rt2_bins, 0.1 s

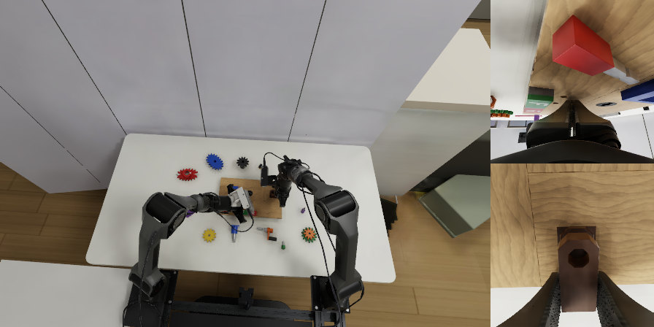R 360 -137 40, 1 1 -100, 100 -4 1, 25. L 316 -10 31, 28 -69 -67, 93 37 1, 0. Camera -95 6 1091, 49 0 -87, 3 -100 1

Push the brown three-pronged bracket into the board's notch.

0 128 128 128 128 128 128 166 128 128 128 128 128 128 255
